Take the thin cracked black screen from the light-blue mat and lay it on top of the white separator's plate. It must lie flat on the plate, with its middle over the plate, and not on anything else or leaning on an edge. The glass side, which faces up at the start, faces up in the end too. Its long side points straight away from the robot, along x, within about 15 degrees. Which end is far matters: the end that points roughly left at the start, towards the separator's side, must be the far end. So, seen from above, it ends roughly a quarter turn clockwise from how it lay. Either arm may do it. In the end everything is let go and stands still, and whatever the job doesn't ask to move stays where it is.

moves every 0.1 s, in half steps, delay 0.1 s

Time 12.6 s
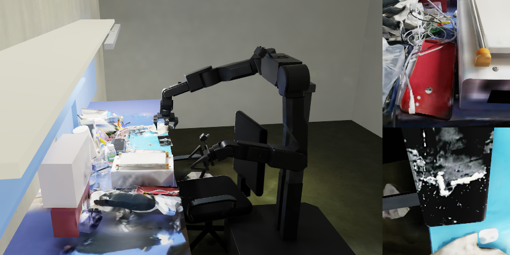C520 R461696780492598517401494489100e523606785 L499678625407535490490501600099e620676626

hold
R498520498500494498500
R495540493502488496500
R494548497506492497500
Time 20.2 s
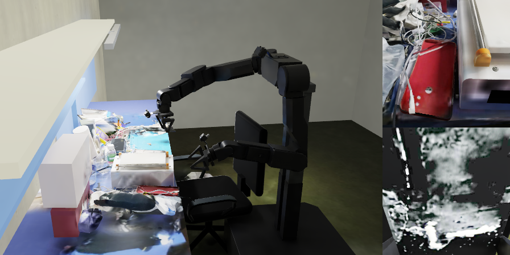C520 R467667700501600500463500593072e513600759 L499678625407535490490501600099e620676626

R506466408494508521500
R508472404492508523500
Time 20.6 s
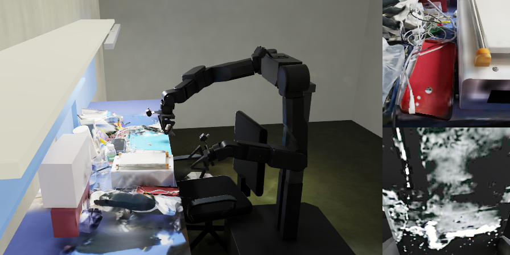C520 R467664686485599498475498597072e511600749 L499678625407535490490501600099e620676626

R517492411492500523500
R507488410490506533500
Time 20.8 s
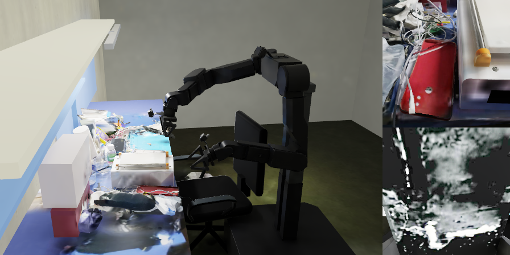C520 R468665679477597497478498597072e512603744 L499678625407535490490501600099e620676626

R513488429492500519500
R516490425492496521500
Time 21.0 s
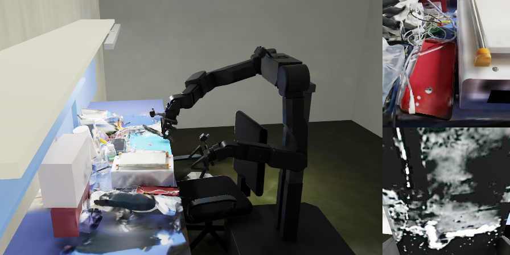C520 R468666673468595496481498598072e512606740 L499678625407535490490501600099e620676626

R499486434492502533500
R510492439494498519500
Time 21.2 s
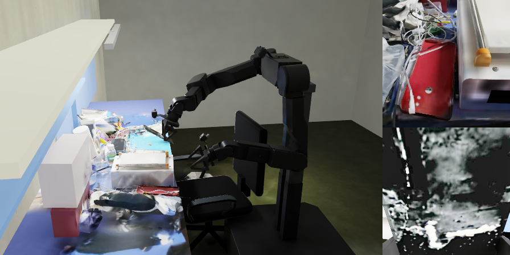C520 R467666669458591495483498599072e513609737 L499678625407535490490501600099e620676626

R517494437494494517500
R499486454493498525500
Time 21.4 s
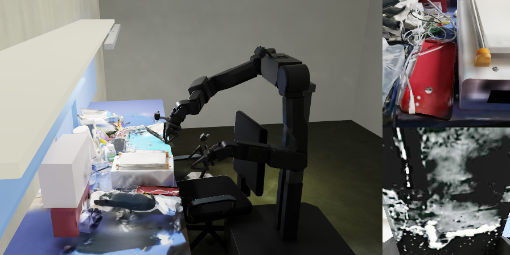C520 R469667664453588493483498598072e514612733 L499678625407535490490501600099e620676626

R503492456494498521500
R508492459495498514500
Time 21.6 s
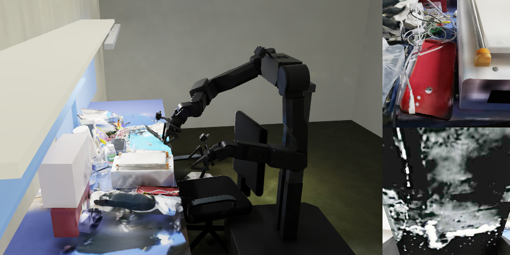C520 R468668662446583492483498599072e515615732 L499678625407535490490501600099e620676626

R504486460495498514500
R495480467494498517500
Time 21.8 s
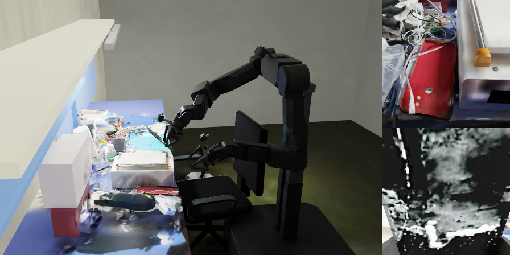C520 R469669659442581491483499599072e517617730 L499678625407535490490501600099e620676626

R499488470495498514500
R501490470497498514500
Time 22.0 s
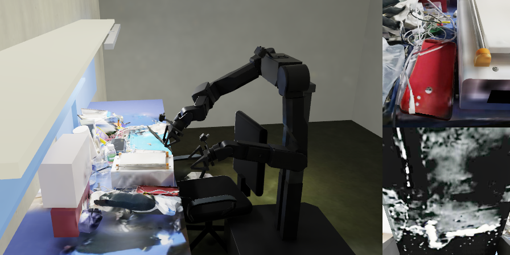C520 R469669658438578490483499598072e517619729 L499678625407535490490501600099e620676626

R499486468496500516500
R499486470497500514500
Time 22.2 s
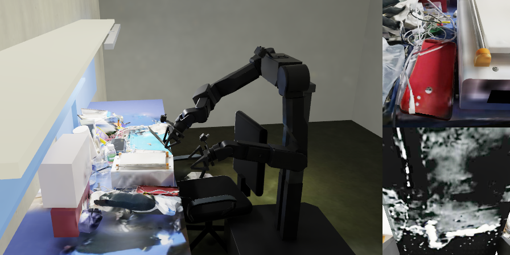C520 R469669656435575489482499598072e518621728 L499678625407535490490501600099e620676626

R498488478497500508500
R495484485
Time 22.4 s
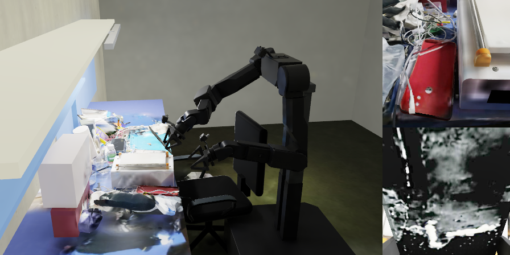C520 R470670655433573488482499598072e519623727 L499678625407535490490501600099e620676626

R491480487
R493478487
